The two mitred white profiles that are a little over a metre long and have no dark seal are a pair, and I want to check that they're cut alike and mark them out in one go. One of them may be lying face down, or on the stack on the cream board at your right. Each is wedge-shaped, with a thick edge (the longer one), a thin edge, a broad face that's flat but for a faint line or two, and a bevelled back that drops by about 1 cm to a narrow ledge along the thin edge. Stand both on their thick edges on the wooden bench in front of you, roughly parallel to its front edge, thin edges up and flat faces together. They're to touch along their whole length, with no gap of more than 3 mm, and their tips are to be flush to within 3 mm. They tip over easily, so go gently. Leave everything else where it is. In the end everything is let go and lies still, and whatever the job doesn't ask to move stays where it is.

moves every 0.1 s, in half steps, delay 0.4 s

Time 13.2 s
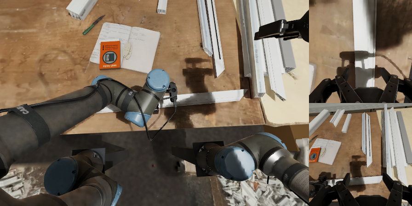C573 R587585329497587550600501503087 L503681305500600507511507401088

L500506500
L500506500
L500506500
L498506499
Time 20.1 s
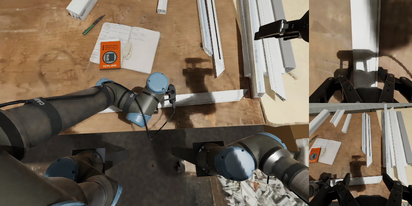C573 R587585329497587550600501503087 L503688305499600506511506401071

L500498500500500500460
L502498501500500500460
hold
hold
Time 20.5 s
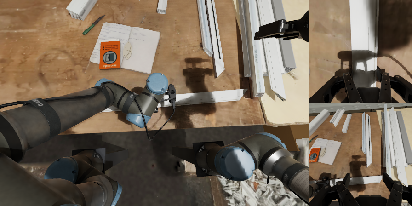C573 R587585329497587550600501503087 L503687305500600506511506401063

hold
hold
hold
L498490501
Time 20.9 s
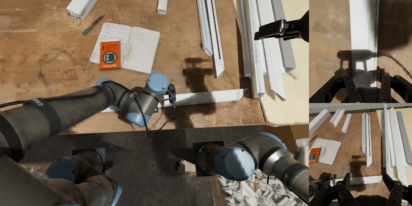C573 R587585329497587550600501503087 L503687305500600506511506401063

L494480500
L483476501
L475482501
L467488498
L468488496
L467486498
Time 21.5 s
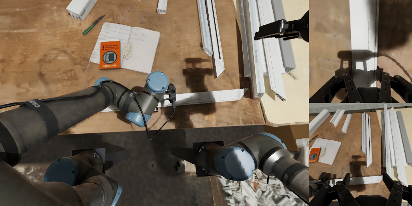C573 R587585329497587550600501503087 L502685305499600506511506401063

L477490499
L455470503
L430450504
L430416518488500498490
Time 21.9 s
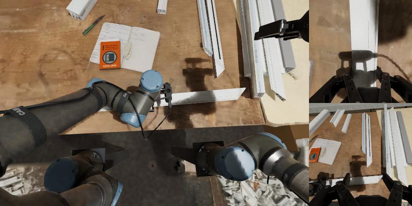C573 R587585329497587550600501503087 L497682305499600506511506401063

L454404528476502497490
L479396548468502496490
L479402556468502496490
L483410568468502496490
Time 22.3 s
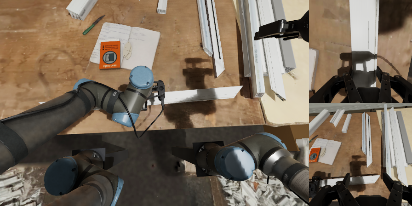C573 R587585329497587550600501503087 L486675305499600505511505401063

L483414574466502496490
L486420579466502496490
L487422584465502498490
L488428586467502498490
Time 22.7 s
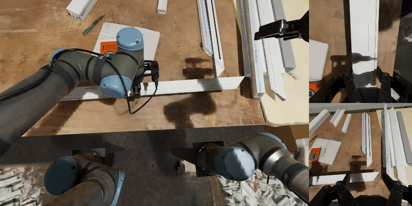C573 R587585329497587550600501503087 L483657315502599484509484402063

L491432589467502498490
L493434592466502496490
L492436594466502496490
L494460561478500497490
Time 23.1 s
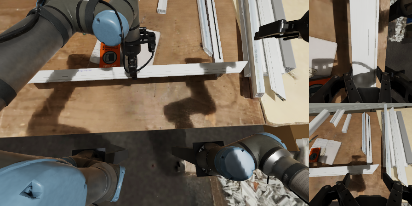C573 R587585329497587550600501503087 L481644328503594466508466406063

L496486526490500499490
L499502496
hold
hold
